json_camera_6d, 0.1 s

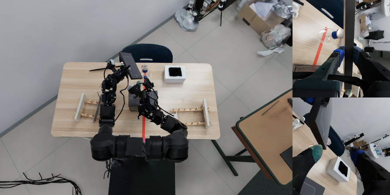R -26 -108 1002, -11 -85 51, 64 -45 -62, 51. L -110 -173 1025, 40 -48 78, 65 -45 -62, 13. Camera 1210, -1 -33 -94
{"right": {"position": [-0.026, -0.108, 1.002], "rotation": [-0.758, -0.263, -0.597, 0.644, -0.451, -0.618], "gripper": 0.051}, "left": {"position": [-0.110, -0.173, 1.025], "rotation": [-0.646, -0.751, -0.133, 0.647, -0.448, -0.617], "gripper": 0.013}}

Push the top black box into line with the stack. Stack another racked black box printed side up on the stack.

{"right": {"position": [-0.048, -0.097, 1.025], "rotation": [-0.747, -0.277, -0.604, 0.656, -0.455, -0.602], "gripper": 0.052}, "left": {"position": [-0.110, -0.173, 1.025], "rotation": [-0.647, -0.751, -0.131, 0.646, -0.450, -0.617], "gripper": 0.000}}
